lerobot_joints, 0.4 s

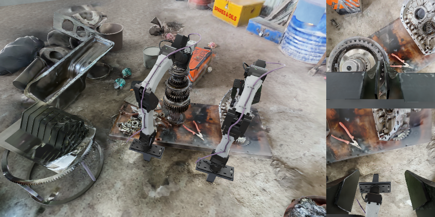R joints -12 86 110 -86 -5 -9, 280 -260 413, 47 -2 -88, -3 -100 0, 87. L joints -18 94 124 -66 3 2, 377 83 495, 76 -29 -58, -36 -93 0, 8. Camera -552 -68 1095, 67 21 -72, 31 -95 1
{"right_j1.pos": -12.0, "right_j2.pos": 86.4, "right_j3.pos": 110.2, "right_j4.pos": -86.5, "right_j5.pos": -4.9, "right_j6.pos": -9.1, "right_grip.pos": 100, "left_j1.pos": -17.8, "left_j2.pos": 93.6, "left_j3.pos": 123.6, "left_j4.pos": -65.5, "left_j5.pos": 2.6, "left_j6.pos": 1.7, "left_grip.pos": 9}

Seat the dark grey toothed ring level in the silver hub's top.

{"right_j1.pos": -12.0, "right_j2.pos": 86.4, "right_j3.pos": 110.2, "right_j4.pos": -86.5, "right_j5.pos": -4.9, "right_j6.pos": -9.1, "right_grip.pos": 100, "left_j1.pos": -17.2, "left_j2.pos": 91.6, "left_j3.pos": 122.8, "left_j4.pos": -62.6, "left_j5.pos": 4.5, "left_j6.pos": 2.2, "left_grip.pos": 0}
